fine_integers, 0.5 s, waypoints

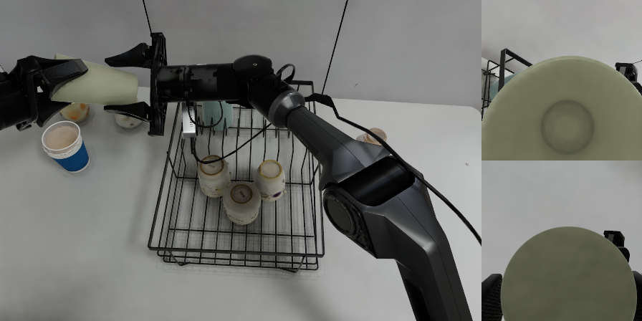R 402 202 267, -3 100 -9, -89 -7 -44, 69. L 383 256 293, 77 -56 -29, -7 -53 84, 70. Camera 2 -28 686, 55 4 -84, 7 -100 0
40239,20218,26711,-14847,8882,8548,6929,38323,25614,29302,19373,4403,9668,6964

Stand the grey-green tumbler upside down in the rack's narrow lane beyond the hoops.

40274,20257,26738,-14843,8862,8560,4794,38359,25643,29369,19369,4401,9682,9044
